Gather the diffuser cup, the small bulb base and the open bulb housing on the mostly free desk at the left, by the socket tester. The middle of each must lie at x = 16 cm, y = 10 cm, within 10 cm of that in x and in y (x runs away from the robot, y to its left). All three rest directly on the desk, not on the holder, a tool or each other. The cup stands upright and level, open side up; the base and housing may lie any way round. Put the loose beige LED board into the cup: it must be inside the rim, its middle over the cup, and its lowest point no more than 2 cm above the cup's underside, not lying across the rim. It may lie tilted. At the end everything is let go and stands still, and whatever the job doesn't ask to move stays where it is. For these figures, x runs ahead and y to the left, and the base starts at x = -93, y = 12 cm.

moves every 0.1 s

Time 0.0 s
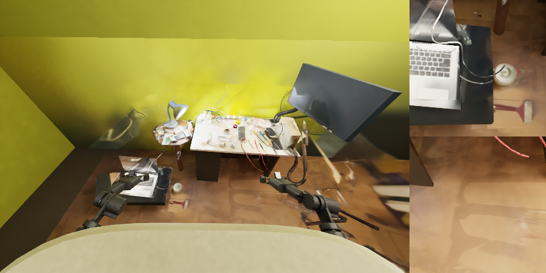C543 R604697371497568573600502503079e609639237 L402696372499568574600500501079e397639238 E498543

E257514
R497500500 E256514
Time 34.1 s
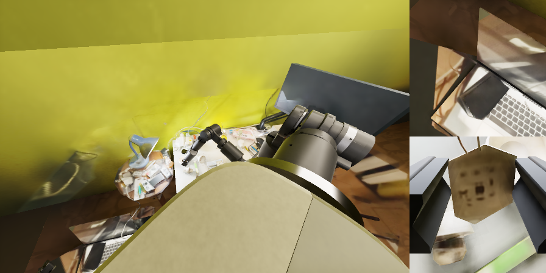C546 R470696385458589518531496595036e563633330 L335693248444568548565500576079e433636156 E451546

R485502530499510511500
R488508524499505507500
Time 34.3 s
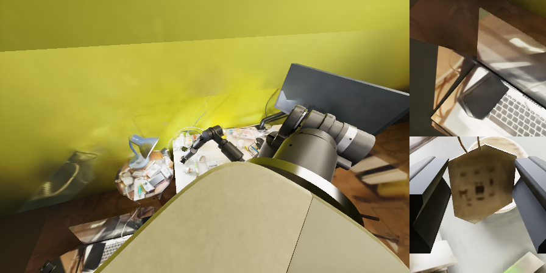C546 R467698391453586520537499593036e562633330 L335693248444568548565500576079e433636156 E451546

R491514518499502503500
R494514509
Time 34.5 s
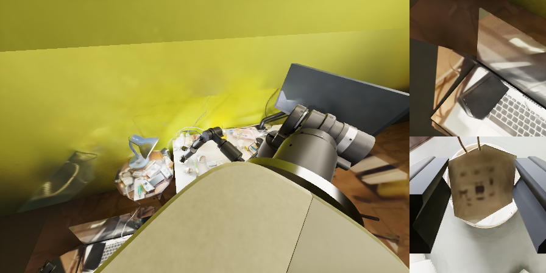C546 R466701394452586520539500592036e561632331 L335693248444568548565500576079e433636156 E451546

R497512503
R499506500
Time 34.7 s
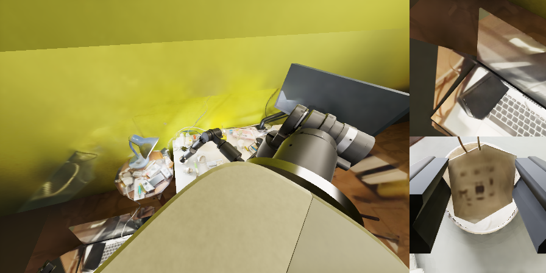C546 R466703395452586520539500592036e560632331 L335693248444568548565500576079e433636156 E451546

hold
hold
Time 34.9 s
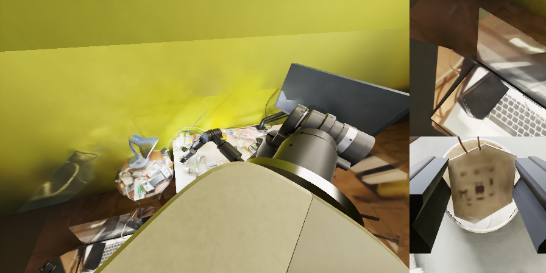C546 R466703395452586520539500592036e560632331 L335693248444568548565500576079e433636156 E451546

hold
hold
R500500500500500500517
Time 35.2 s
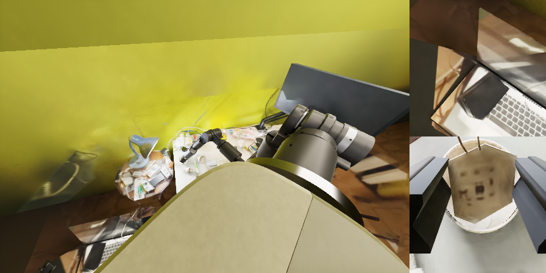C546 R466703395452586520539500592037e560632331 L335693248444568548565500576079e433636156 E451546

R500500500500500500517
R500500500500500500514
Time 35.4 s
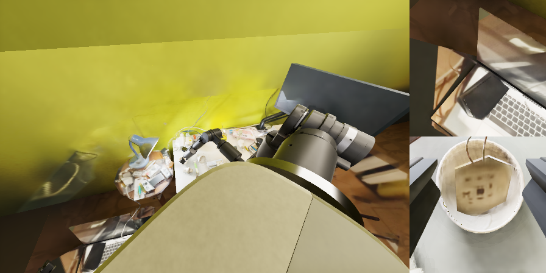C546 R466703395452586520539500592049e560632331 L335693248444568548565500576079e433636156 E451546

R500499500500500500505
R500489500499500497500
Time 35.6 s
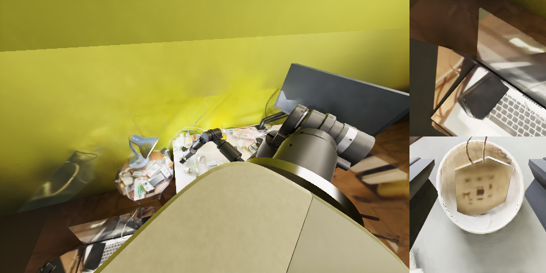C546 R466703394453586519539500592050e560632331 L335693249444568548565500576079e433636156 E451546

R501478500498500495500
R500469501495500486500
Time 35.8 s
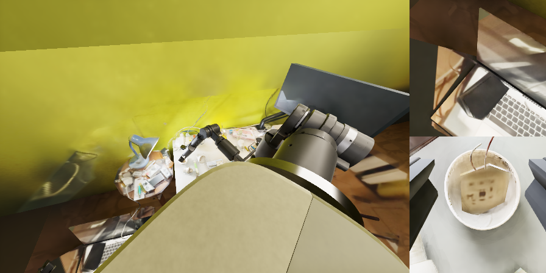C546 R466698394459590517539501592050e555630335 L335693249444568548566500576079e433636156 E451546

R501466500491500477500
R498465502493500481500
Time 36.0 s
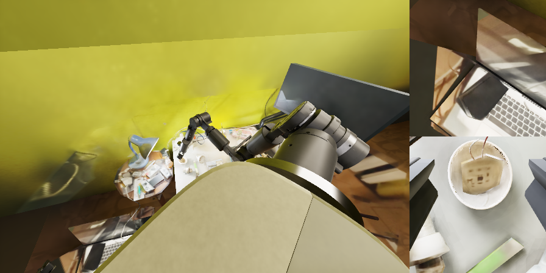C546 R466690394473596511539500592050e544623343 L335693248444568548565500576079e433636156 E451546

R499471501495500487500
R500485501498500493500
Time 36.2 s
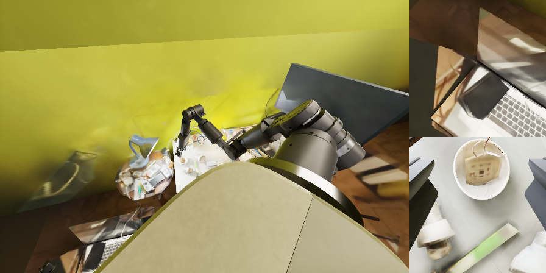C546 R466686394481598508539500592050e537619347 L335693248444568548565500576079e433636156 E451546

R500496501
hold
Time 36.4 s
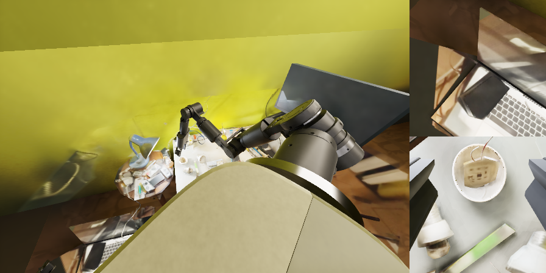C546 R466685395482598509539499592050e536618347 L335693248444568548565500576079e433636156 E451546

hold
hold
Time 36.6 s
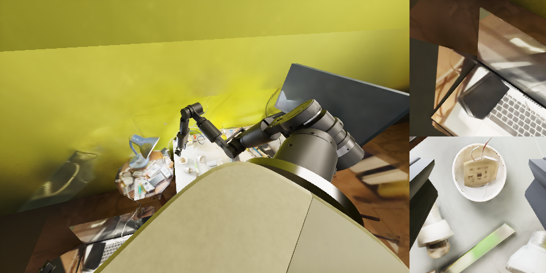C546 R466685395482598509539499592050e536618347 L335693248444568548565500576079e433636156 E451546

hold
hold
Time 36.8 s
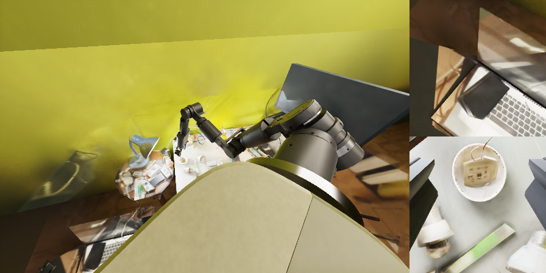C546 R466685395482598509539499592050e536618347 L335693248444568548565500576079e433636156 E451546

hold
hold
